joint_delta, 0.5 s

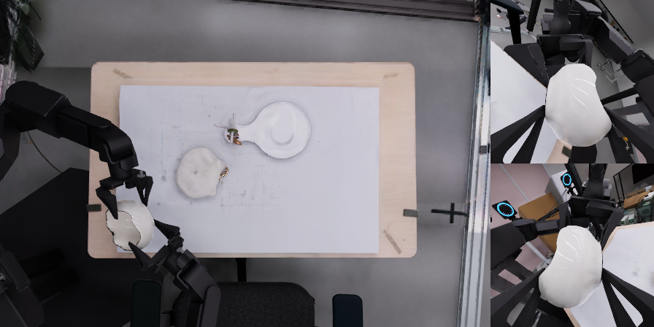R joints -81 52 101 -97 -113 56 22, 345 -89 199, -25 97 -7, 84 18 -52, 85. L joints 60 -30 -56 99 117 -18 -69, 354 -14 209, -41 -84 -35, -79 13 60, 84. Camera 623 -142 1515, 3 4 -100, 82 -57 0

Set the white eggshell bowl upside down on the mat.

R512521399469716485409460 L522491517556360441536461
